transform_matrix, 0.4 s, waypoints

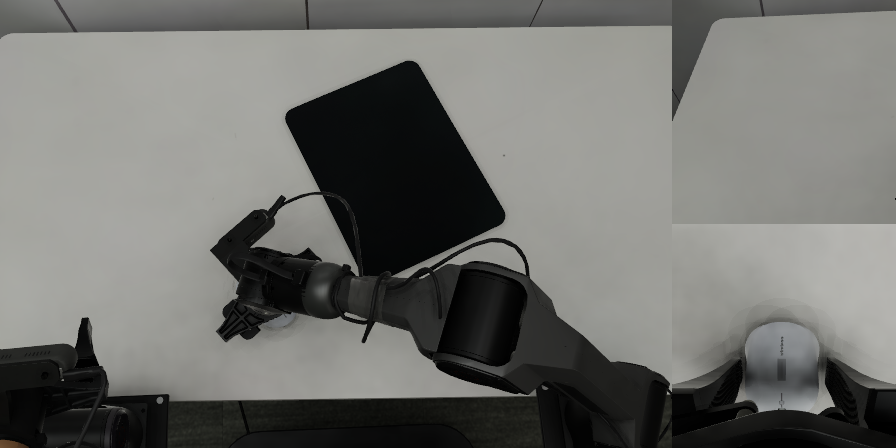R 181 114 18, 11 9 -99, -66 75 -1, 71. L 99 333 271, 86 12 -50, 7 -99 -11, 100. Camera -11 24 943, 31 -1 -95, -4 -100 0
right matrix: -0.747 -0.656 0.109 0.181 -0.651 0.754 0.087 0.114 -0.139 -0.006 -0.990 0.018; gripper: 0.071
left matrix: 0.512 0.073 0.856 0.099 -0.056 -0.991 0.118 0.333 0.857 -0.109 -0.503 0.271; gripper: 0.100

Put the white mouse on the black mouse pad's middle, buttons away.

right matrix: -0.754 -0.646 0.116 0.184 -0.641 0.763 0.086 0.114 -0.144 -0.009 -0.990 0.018; gripper: 0.050
